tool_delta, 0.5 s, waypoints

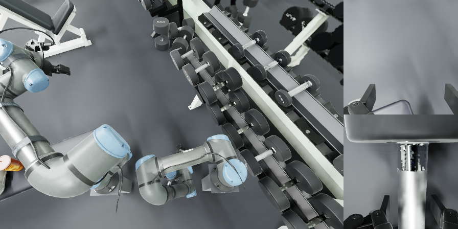R -5 1521 179, 0 100 0, 96 0 -27, 56. L -567 654 580, 0 89 46, 100 -2 5, 87. Camera 1574, 0 88 47, 100 0 0

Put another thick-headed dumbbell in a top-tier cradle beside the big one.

R501502500500500500483 L500500500500500500501
